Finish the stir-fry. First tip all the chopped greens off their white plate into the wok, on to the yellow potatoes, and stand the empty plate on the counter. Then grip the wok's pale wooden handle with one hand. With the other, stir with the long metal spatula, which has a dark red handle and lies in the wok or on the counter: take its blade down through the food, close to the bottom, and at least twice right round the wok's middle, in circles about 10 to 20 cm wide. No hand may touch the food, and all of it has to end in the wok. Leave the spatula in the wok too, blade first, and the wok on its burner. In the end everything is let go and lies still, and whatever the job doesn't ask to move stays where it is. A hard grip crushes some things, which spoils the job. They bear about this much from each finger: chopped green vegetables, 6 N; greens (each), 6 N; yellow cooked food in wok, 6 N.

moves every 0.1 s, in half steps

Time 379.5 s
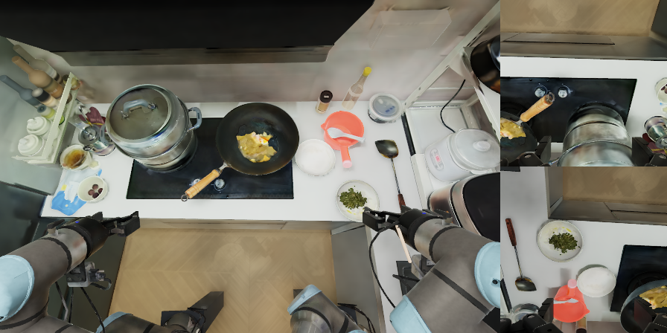C570 R580659277499589546400500497087 L412656276498588547400498500088

R514522500499506506460
R529544502498512514460
R551582502494522525460
R569612502493530535490
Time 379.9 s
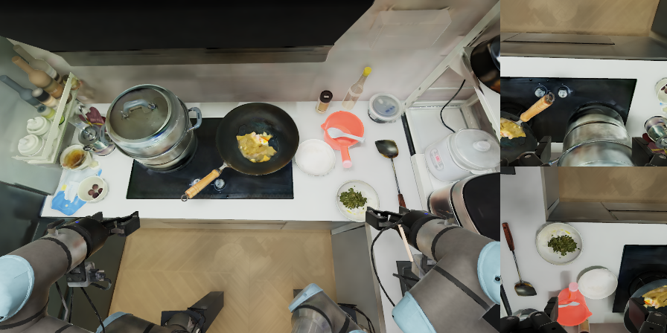C570 R583664277496589545400495501071 L412656276498588547400498500088

R587640503491536544460
R600660503489542550461
R610672503490546554475
R614678503488548556477
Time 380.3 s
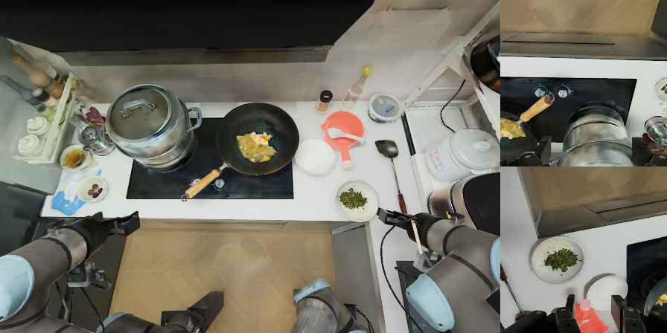C570 R594682278486589542405476518037 L412656276498588547400498500088

R616682503488550556480
R615682501488550556492
R615684501488550556500
R613684501488550556500
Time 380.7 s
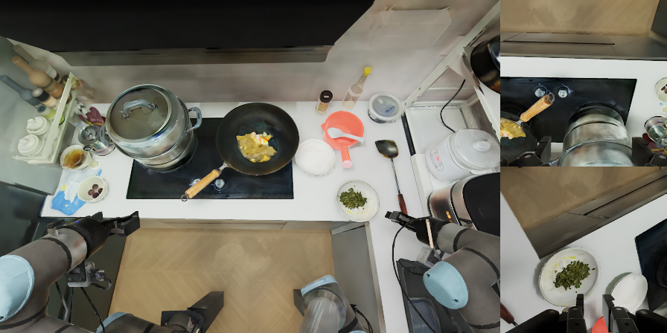C570 R608704278474587542418457538024 L412656276498588547400498500088

R608688504488548556500
R602692507490546554500
R579684512491538546500
R559674515494532537500
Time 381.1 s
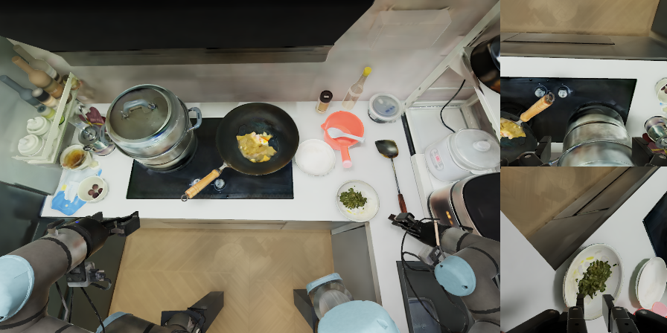C570 R620726279463582544438443554024 L412656276498588547400498500088

R533646517496522525500
R513620518496514515500
R500588516497508509500
R496564513
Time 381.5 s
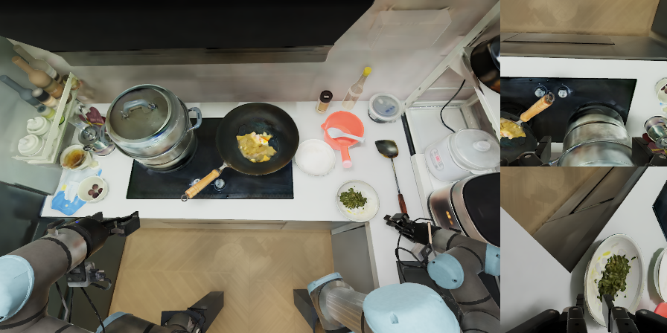C570 R623741281460580546447439559024 L412656276498588547400498500088

R493540509
R495524505
R496512503
R498506502
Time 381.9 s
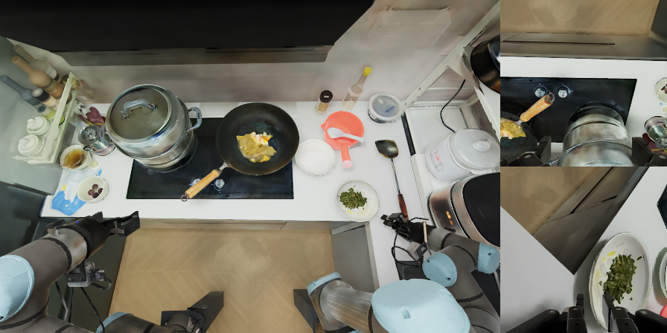C570 R623745282460579546448439560024 L412656276498588547400498500088

R498504502
hold
hold
hold
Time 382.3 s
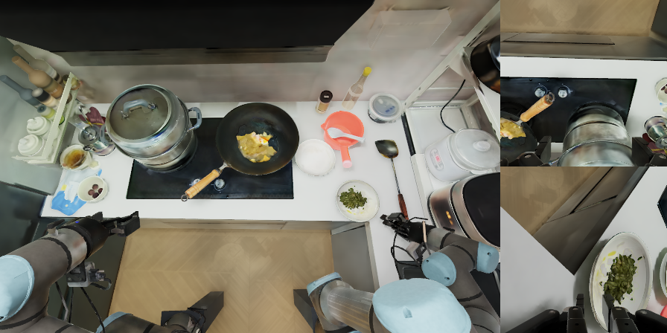C570 R623745282460579546448439560024 L412656276498588547400498500088

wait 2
R493512505
R486524512
R477542522
R470554529
R470558531
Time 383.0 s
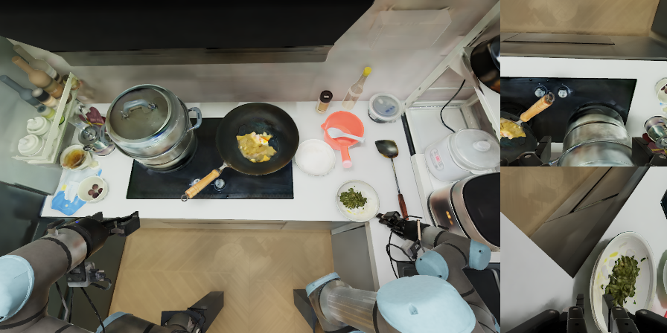C570 R620749284460579546448439560024 L412656276498588547400498500088

R470556531
R475546524
R481536519
R488524512
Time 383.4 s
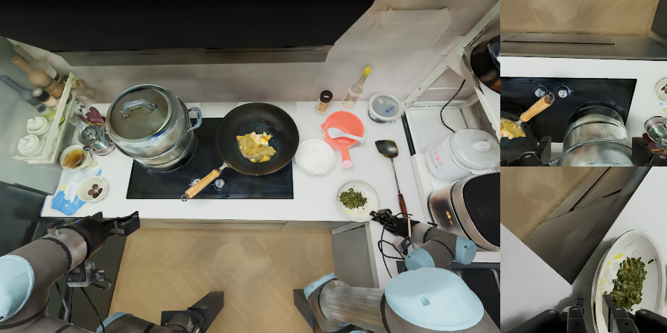C570 R617755288460579546448439560024 L412656276498588547400498500088

R493514507
R497506505
hold
hold
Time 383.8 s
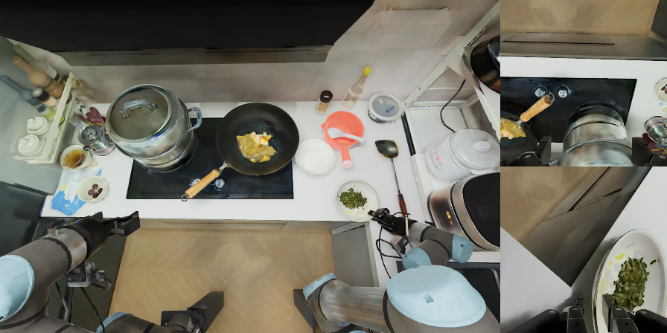C570 R616757288460579546448439560024 L412656276498588547400498500088

hold
hold
R502500500500498500476
R502500500500498500476
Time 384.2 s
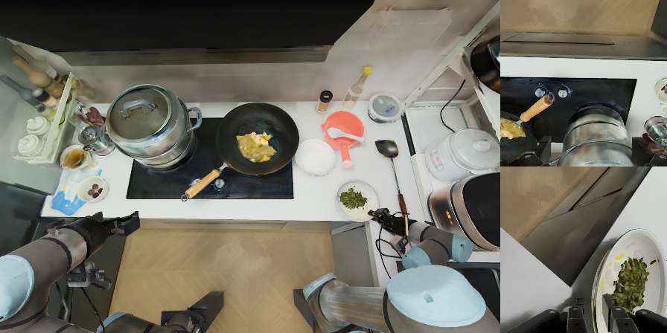C570 R616757288460579546448439560024 L412656276498588547400498500088

R502500500500498500476
R502500500
R502500500500500500485
R500500498500500500494
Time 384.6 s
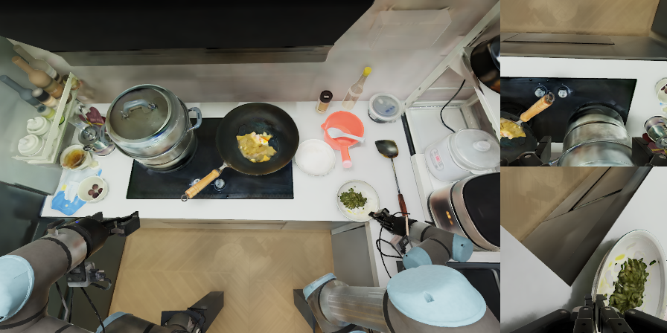C570 R617757288459579545447439559006 L412656276498588547400498500088

R500500498500500500494
R500500498500500500494
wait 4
R500486500
R500472498
R500442500
R502412500
R502378502
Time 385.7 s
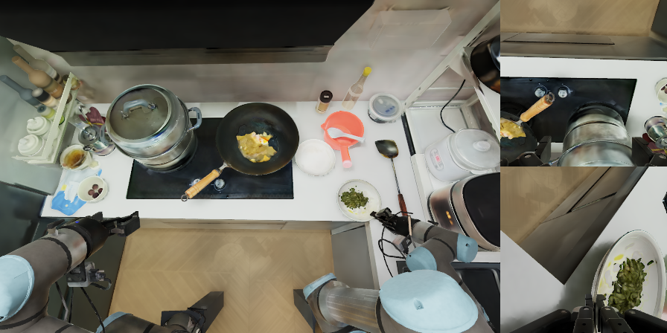C570 R616751288459579545448439559005 L412656276498588547400498500088

R500350502500500498494
R500330502
R498318500
R491312505500498498494
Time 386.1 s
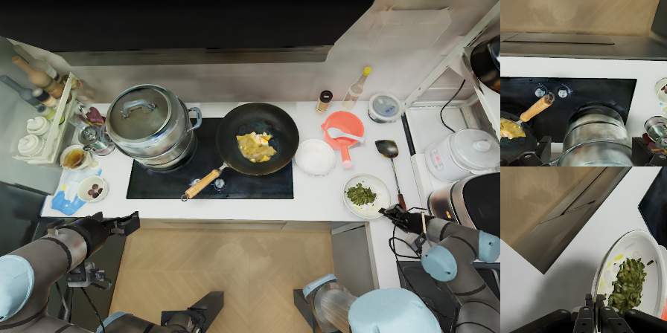C570 R617732288459580545447439560005 L412656276498588547400498500088

R485310510
R455336535500486498494
R428362560500476498494
R398406584500466500494
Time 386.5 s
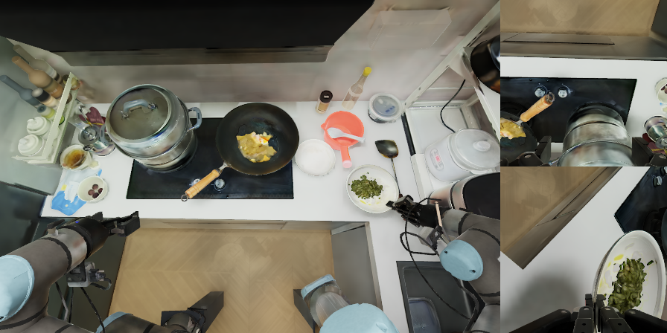C570 R613712292458580543444440557005 L412656276498588547400498500088

R378442602500458500494
R366468614502454500494
R359486621502450502494
R366494614502452502494
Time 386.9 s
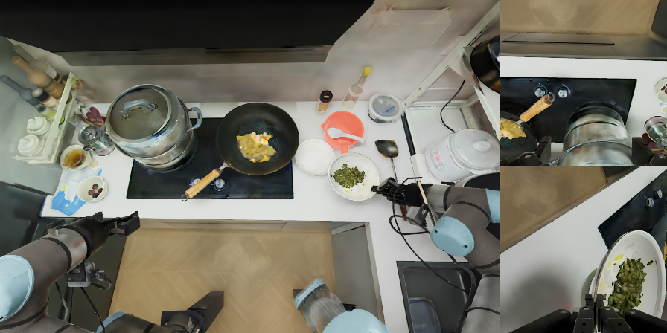C570 R598707304451580534435440546005 L412656276498588547400498500088

R375496606502456502495
R407498579502468502494
R437498552500480502495
R464498530500488500495
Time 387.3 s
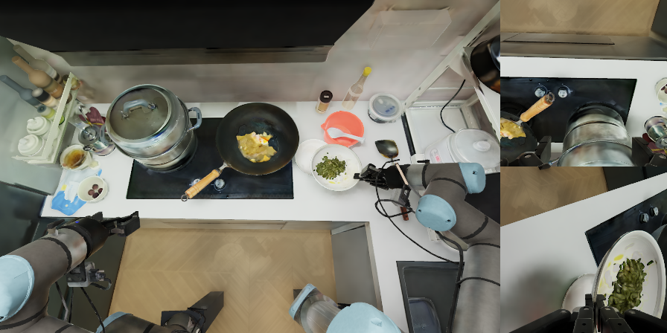C570 R586707314446579527429439535005 L412656276498588547400498500088

R480498515
R489498508
R495500505
hold
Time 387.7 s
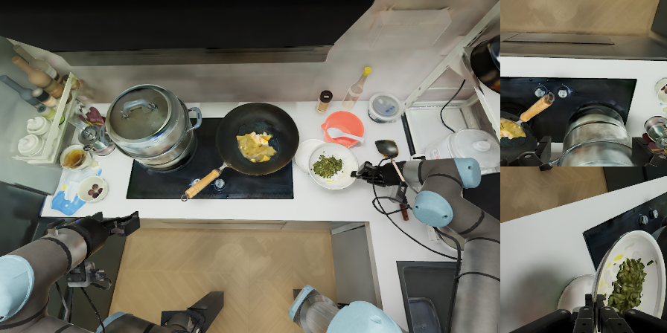C570 R584707316445580526428439534005 L412656276498588547400498500088

hold
hold
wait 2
R489498518502500498494
R475498538501500496494
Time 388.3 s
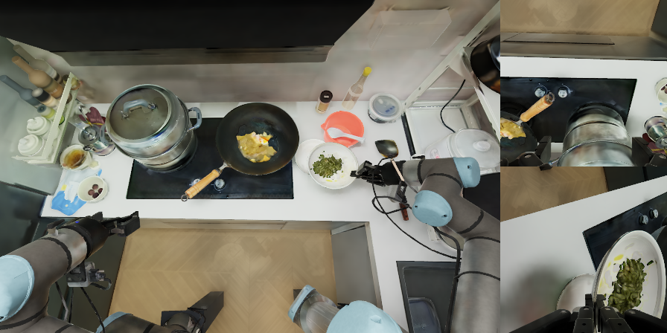C570 R584707317445580526428440534005 L412656276498588547400498500088

R454494570500498490494
R436490595500496484494
R419484620500492476495
R408480637501488469495
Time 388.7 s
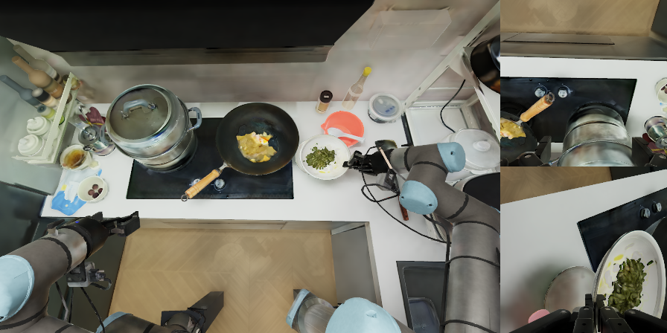C570 R577706327450583525424444533005 L412656276498588547400498500088

R397474647502484461495
R392470652504480457495
R389464648505476451494
R388460641506474445495
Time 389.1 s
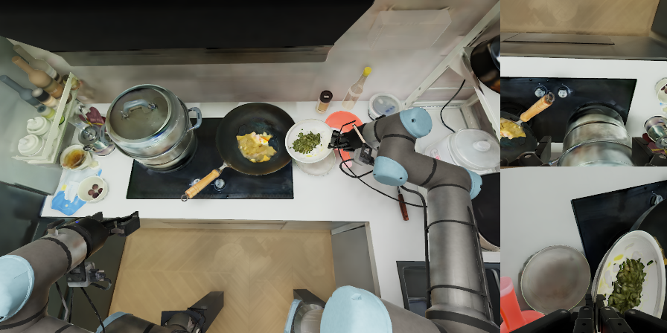C570 R565703344463590522413458526005 L412656276498588547400498500088

R389458624509472442494
R391458608511472440495
R396460591513470439495
R401460578515470439495
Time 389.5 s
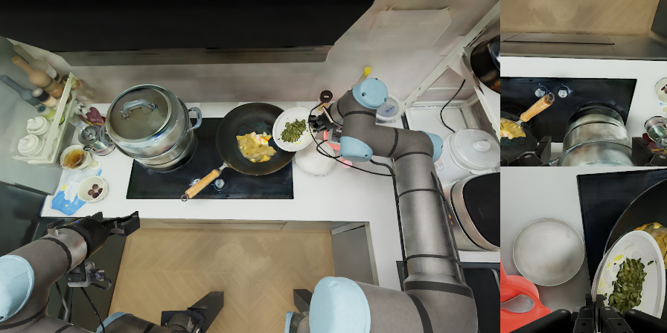C570 R552698358484596523403480513005 L412656276498588547400498500088

R403462565517470441494
R405462557517468441495
R410464546520468442494
R413464538522466442494
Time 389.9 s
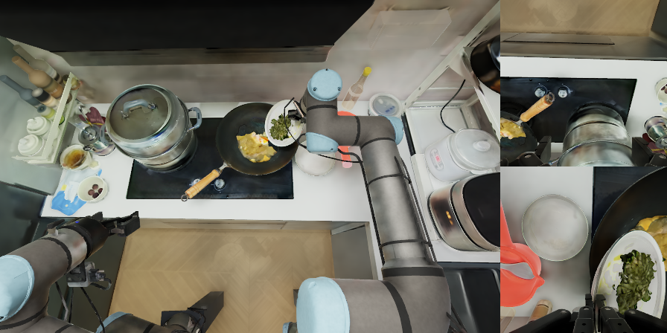C570 R541694365504596529400504500005 L412656276498588547400498500088

R417464529524466444495
R420464520526466445494
R423464512526464447495
R426468505528464447495
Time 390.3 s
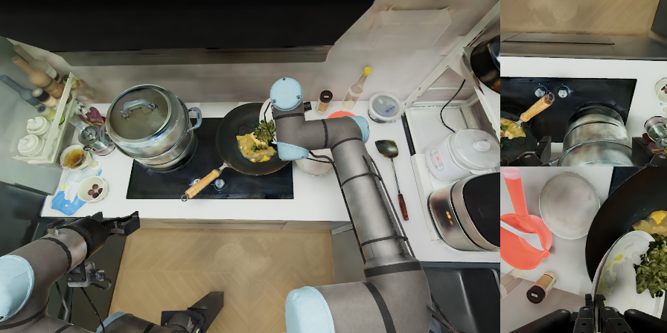C570 R532689368520589541405528487005 L412656276498588547400498500088

R427474497529464449495
R430476492531464451494
R431478484533462452495
R434478478535462454495
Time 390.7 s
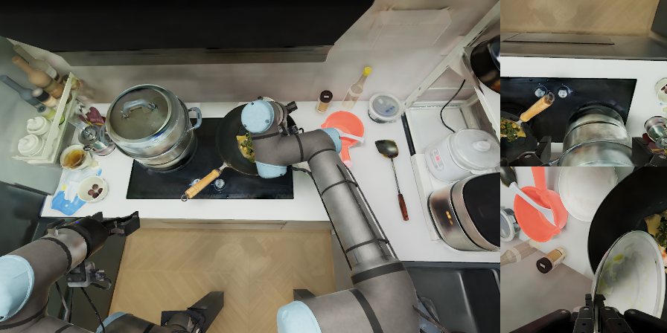C570 R523687368530577556415549478005 L412656276498588547400498500088

R437482471538462456494
R440484465540462457494
R446488462539464462495
R454490461537466464494
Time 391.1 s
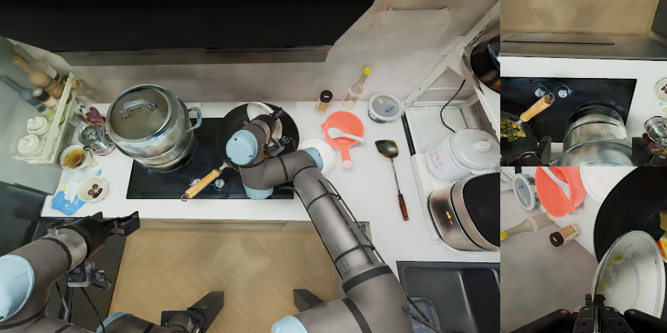C570 R516685365532562572429566475005 L412656276498588547400498500088

R464492465530472471495
R473494470525476478495
R483498478516484485494
R490502485511490490495
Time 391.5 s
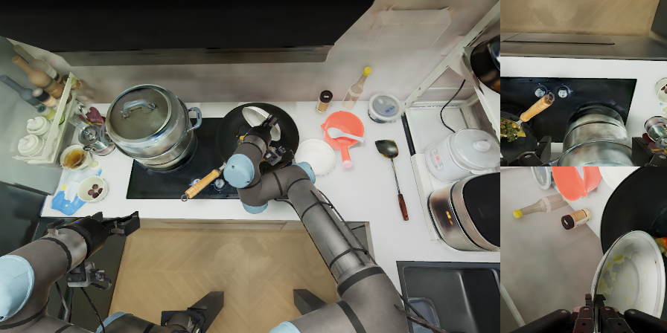C570 R512684362530550581439575476005 L412656276498588547400498500088

R495502491505494495495
R497504494
R497504496
R500504498
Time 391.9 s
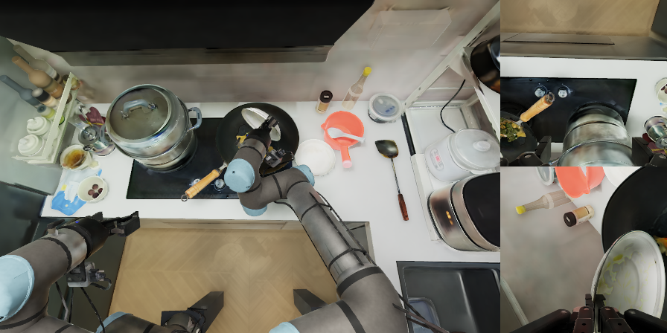C570 R512684361529548583440577477005 L412656276498588547400498500088

hold
hold
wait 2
R507498507493508505495
R515496516485514510495
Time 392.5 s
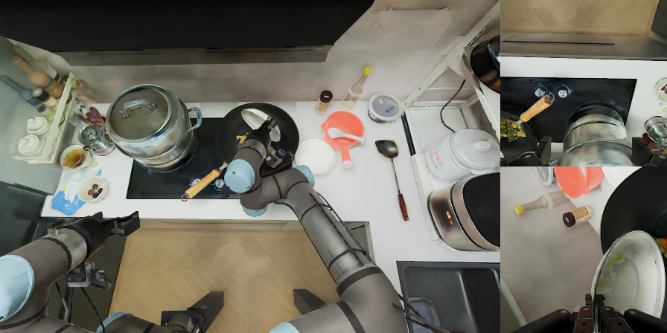C570 R511685361529549582440576476005 L412656276498588547400498500088

R530492526475524520494
R545488532468532527495
R562486533461540536495
R576488531458544545495
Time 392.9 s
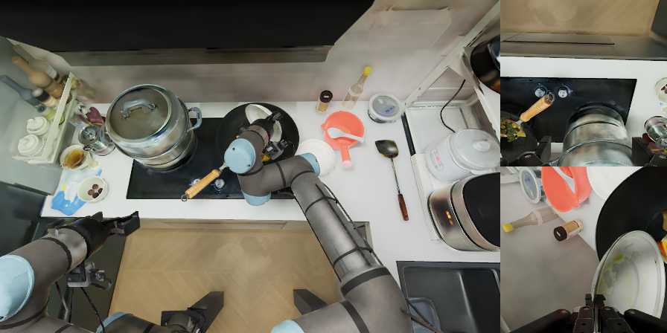C570 R516685364532562572430566474005 L412656276498588547400498500088

R590494523455548551495
R601498513456550555495
R609504502456550559495
R614510493459550561495
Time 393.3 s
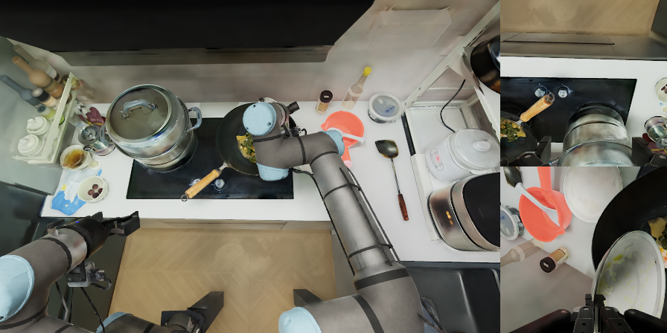C570 R527685367529581552413544479005 L412656276498588547400498500088

R618514480461548565495
R621518471466548566495
R627524458468546570495
R634526449470546571495
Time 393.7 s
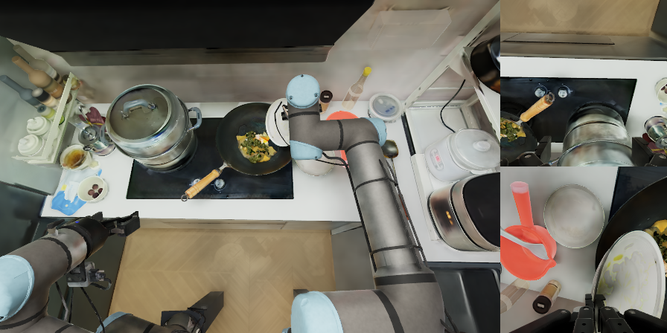C570 R542689364513593534402517493005 L412656276498588547400498500088

R638532434475544575495
R640536422477542574494
R639546402481542578495
R636550386483540577495
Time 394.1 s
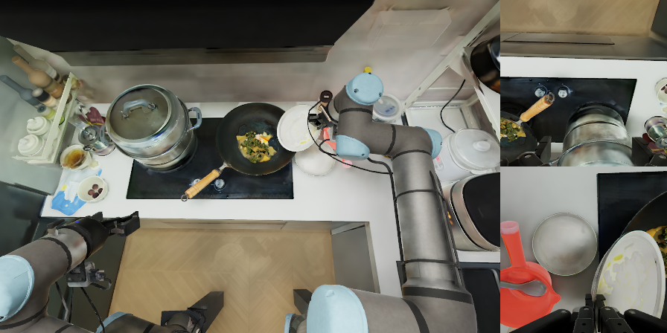C570 R558694355489597524402486510005 L412656276498588547400498500088

R627554363487538575495
R618554344491534572495
R610552330494532566495
R604550322497530561495
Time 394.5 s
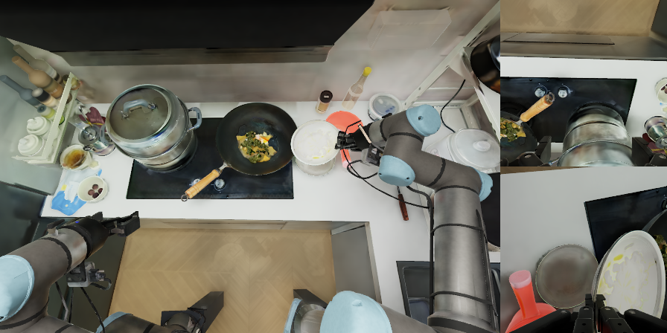C570 R573701337464590522413459525005 L412656276498588547400498500088

R608544322500532553495
R615538323501536544495
R628528329501542532495
R639520335501548522495
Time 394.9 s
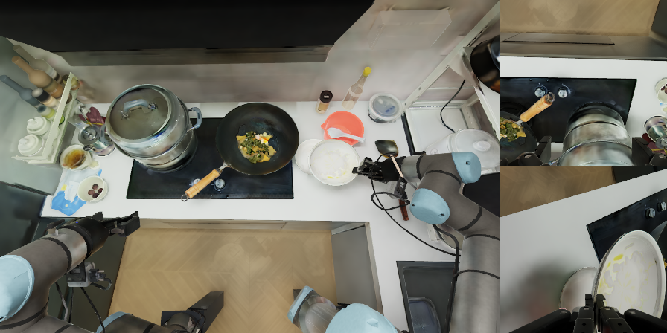C570 R588706316450582528427443537005 L412656276498588547400498500088

R648510342500554512495
R655504347501556506495
R649530360500554502495
R640558371500552500495
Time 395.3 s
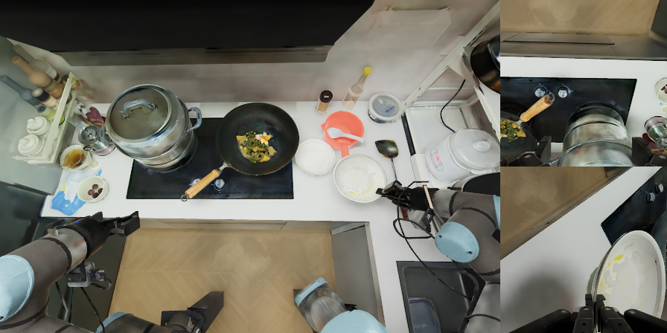C570 R606708298455580539439440552005 L412656276498588547400498500088

R603610405500538500495
R569652437500526500495
R539684464500514502495
R519704481500508502495
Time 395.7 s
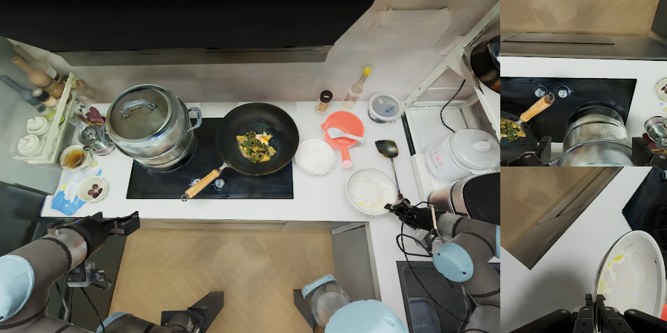C570 R616724289460580544446440559005 L412656276498588547400498500088

R508698489
R503686493
R499654496
R500626498
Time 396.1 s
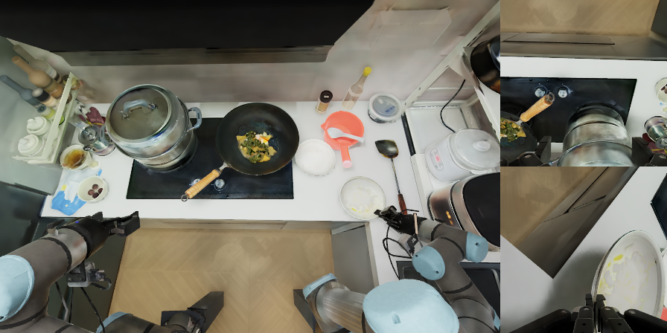C570 R617746288460580545447440560005 L412656276498588547400498500088

R498590498502500500495
R500564500
R500540500
R500522500
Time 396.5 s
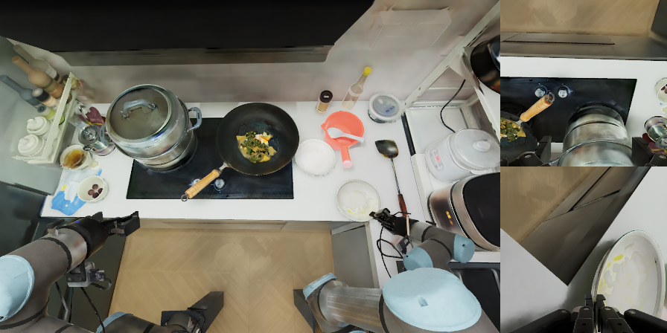C570 R616755288460580545447440560005 L412656276498588547400498500088

R500512500
R502506500
hold
hold
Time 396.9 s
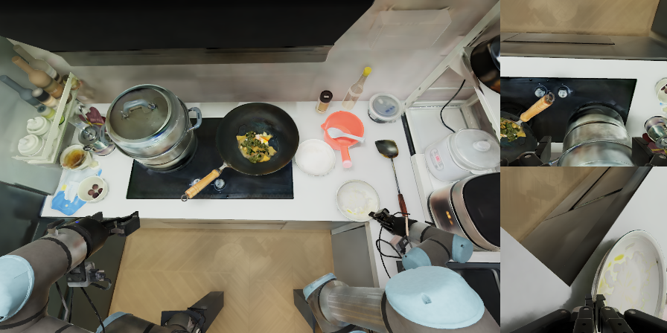C570 R616756288460579546447439559006 L412656276498588547400498500088

hold
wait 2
R502500498500500500522 L500500500500500500474
R502500498500500500522 L500500500500500500474
R500500498500500500522 L500500500500500500474
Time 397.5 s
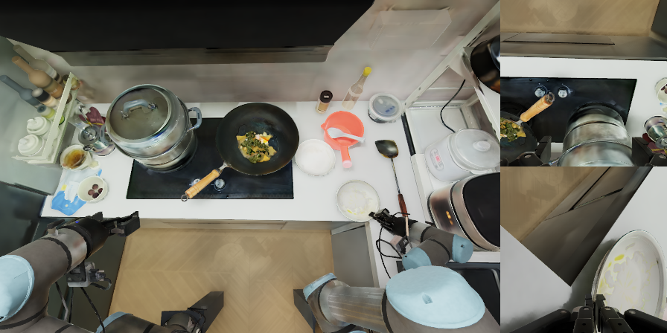C570 R617756288460579546447439559008 L412656276498588547400498500083

R500500498500500500522
R498500500500500502518 L500500500500500500483
hold
hold
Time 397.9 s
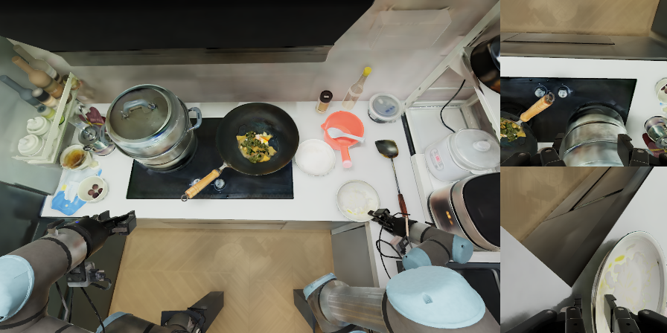C570 R616756288460579546447439559027 L412656276498588547400498500061

hold
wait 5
R509476493 L507512509497506496500
R514454484 L515522518493510493500
R529414477505496491500 L523538531488518490500
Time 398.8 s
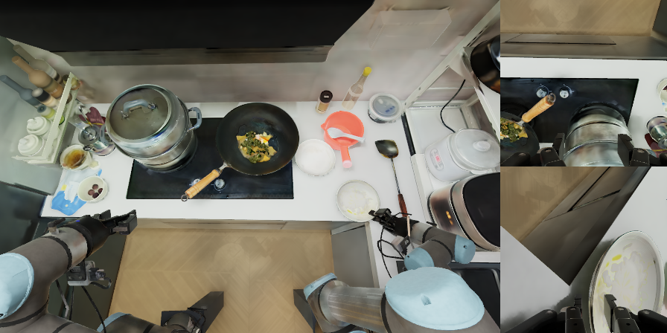C570 R617754288459579546448439559027 L413657277500588547400499502062

R540382472508494485500 L530550540484522486500
R553352474518488473500 L538562549481528485500
R561330477525482462500 L543570556479532481500
R568340482531476453500 L548578563477536479500
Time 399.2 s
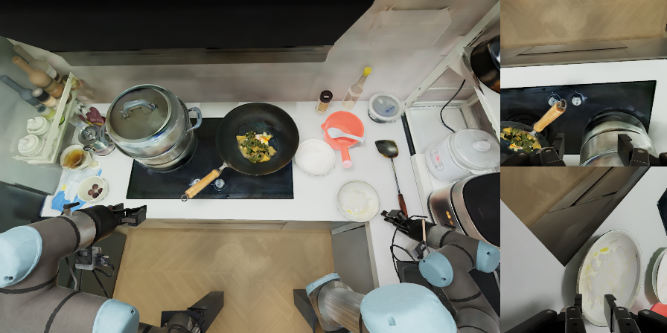C570 R623738285465580549439441553027 L417664282510591539401506513062

R571356487534474446500 L551584569474540478500
R573400489538472444500 L554586573474542476500
R573438491538472442500 L554590575472542474500
R576482492540470441500 L556590574472542474500
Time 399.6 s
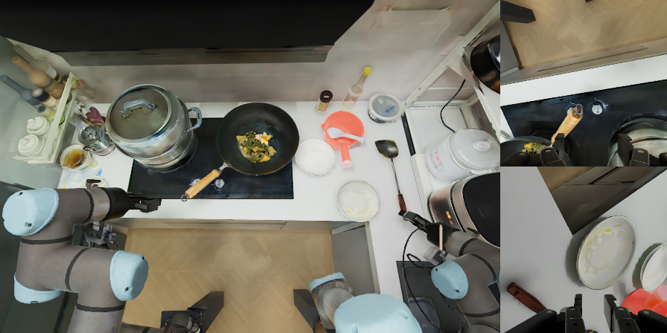C570 R632724284477578558422450536027 L423675290525593525406517528062

R573518491540470441500 L556590576472542474500
R574550493540470441500 L556592574472544474500
R573576491540470441500 L556592574472544474500
R571592491539470439500 L551588571474542476500
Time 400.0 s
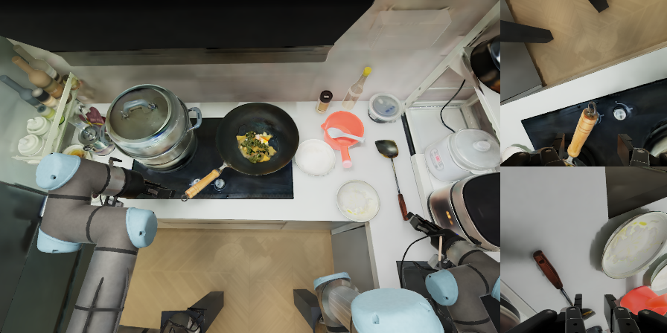C570 R641729283487572569408466518027 L430685299538592509415531542062

R571602491539472439500 L549582567474538476500
R566602492538474444500 L544574560477534479500
R562598493535474448500 L539566555479530481500
R550582494530478457500 L533556546483526484500
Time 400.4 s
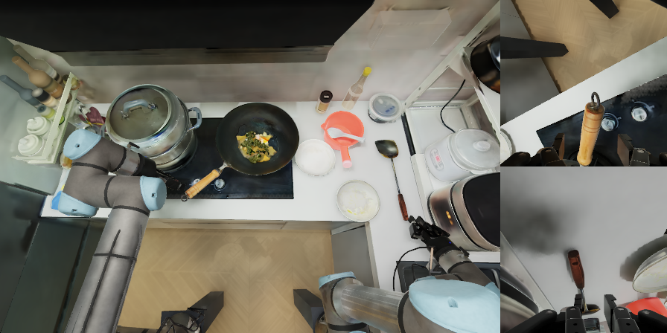C570 R650741282495562578401487503027 L436695307546589493425543550062

R540566494523482464500 L528548538486522486500
R526546496516488475500 L520532527491516491500
R514528498510494484500 L513522516493510493500
R506516497505496491500 L505512509495506497500
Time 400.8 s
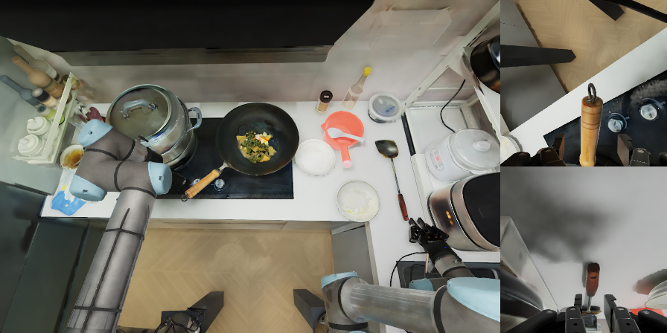C570 R654747282497556583400499497027 L438699310549586486431549553062

R502508498 L503506506
R500504498 L501502504
hold
hold
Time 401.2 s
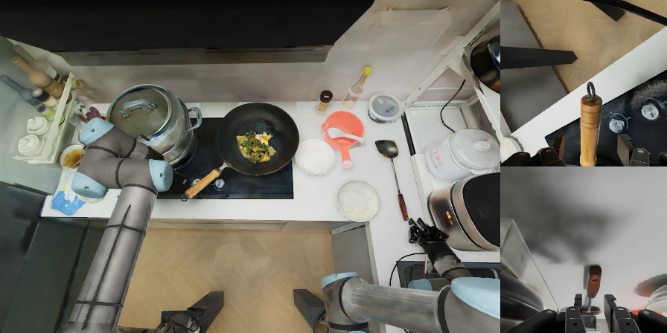C570 R654748281497556583400500496027 L439700311549585484431550553062

hold
hold
hold
hold
R497510521500502500516 L510520497
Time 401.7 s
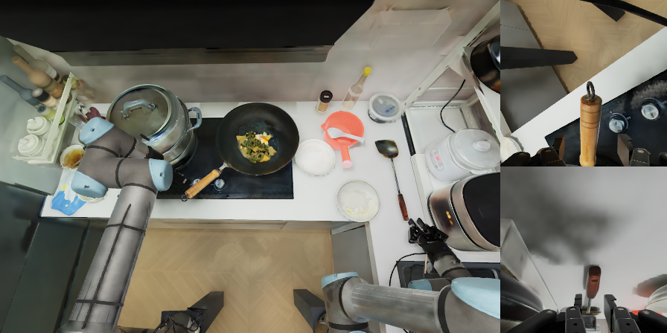C570 R654748281497556583400500496027 L438700311549585484432550553062

R492520540498502500516 L519540493
R490538566498502500516 L534568487
R489552585496502501516 L546588483
R493556588498502500508 L550590482
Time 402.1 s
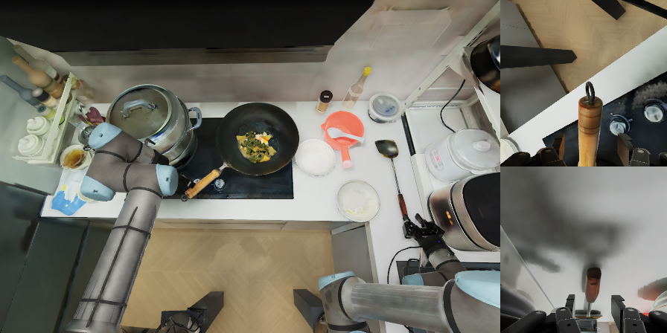C570 R653752288498557582400500497044 L442706310549585484431549553062

R495554584 L548586483
R496546569 L540570486
R496536555 L533556489
R498524537 L523538492
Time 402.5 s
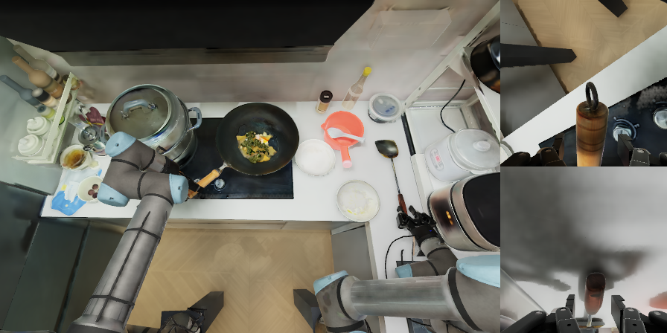C570 R652757296498557582400500498043 L446715308549585484431549553062

R499516522 L515524494
R500508512 L510514497
R501504508 L506508497
R501502504 L504504497
